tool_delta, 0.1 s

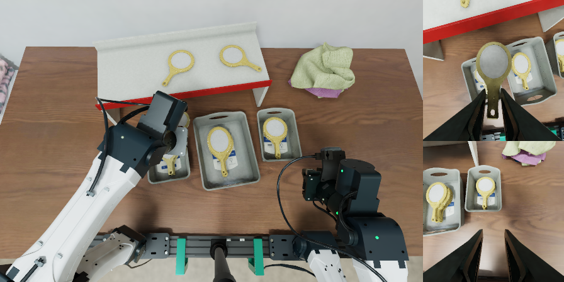R 280 618 131, 0 79 61, 100 -1 1, 37. L -95 579 217, 7 90 43, 99 -3 -11, 27. Camera 792, 1 94 34, 100 -1 0

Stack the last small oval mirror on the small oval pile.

R500500500500500500501 L449472529513496477473
